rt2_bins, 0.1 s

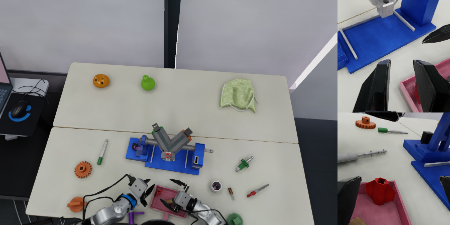R 229 -2 71, 46 87 -17, 88 -44 16, 81. L 243 62 120, 68 -57 -46, -64 -77 0, 23. Camera 39 -18 1109, 47 3 -88, 6 -100 0

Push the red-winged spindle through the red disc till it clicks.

0 128 128 128 128 128 128 0 121 129 120 126 127 128 183
